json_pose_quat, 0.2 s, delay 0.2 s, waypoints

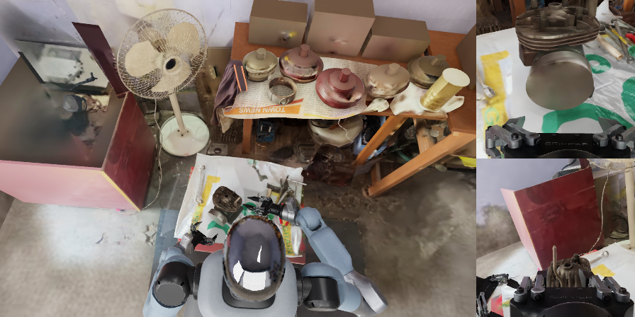R 391 -4 237, 34 88 -34, 87 -43 -23, 45. L 307 175 61, 65 -44 -62, -56 -83 1, 104. Camera -87 40 1472, 50 1 -87, 5 -100 2
{"right": {"position": [0.391, -0.004, 0.237], "rotation": [0.382, -0.727, -0.375, -0.430], "gripper": 0.045}, "left": {"position": [0.307, 0.175, 0.061], "rotation": [0.131, 0.860, -0.260, 0.418], "gripper": 0.104}}

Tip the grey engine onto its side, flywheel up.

{"right": {"position": [0.380, -0.002, 0.244], "rotation": [0.385, -0.731, -0.366, -0.429], "gripper": 0.047}, "left": {"position": [0.314, 0.170, 0.052], "rotation": [0.130, 0.861, -0.259, 0.418]}}
